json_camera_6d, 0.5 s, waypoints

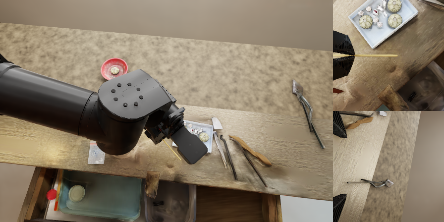R 482 145 466, -24 -50 83, 96 -24 13, 95. L -16 80 613, 0 38 93, -75 61 -25, 2. Camera 654, 0 -37 -93
{"right": {"position": [0.482, 0.145, 0.466], "rotation": [-0.140, -0.833, -0.536, 0.961, -0.244, 0.129], "gripper": 0.095}, "left": {"position": [-0.016, 0.080, 0.613], "rotation": [0.657, 0.699, -0.283, -0.754, 0.607, -0.253], "gripper": 0.002}}

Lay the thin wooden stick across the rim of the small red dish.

{"right": {"position": [0.482, 0.145, 0.466], "rotation": [-0.140, -0.833, -0.536, 0.961, -0.244, 0.129], "gripper": 0.095}, "left": {"position": [-0.016, 0.070, 0.609], "rotation": [0.660, 0.697, -0.279, -0.751, 0.614, -0.244], "gripper": 0.000}}
